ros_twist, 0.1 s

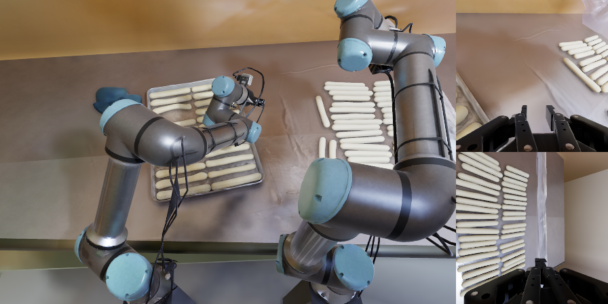R 499 -515 469, -3 -73 -68, -2 -68 73, 2. L 716 -121 126, 41 -51 -76, -55 -80 23, 33. Camera -162 19 1040, 56 0 -83, -4 -100 -3

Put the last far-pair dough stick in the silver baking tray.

right_twist: {linear: {x: 0.000, y: 0.000, z: 0.000}, angular: {x: 0.00, y: 0.00, z: 0.00}}
right_gripper: {position: 0.000}
left_twist: {linear: {x: -0.020, y: -0.295, z: -0.042}, angular: {x: -0.17, y: 0.04, z: 0.56}}
left_gripper: {position: 0.033}
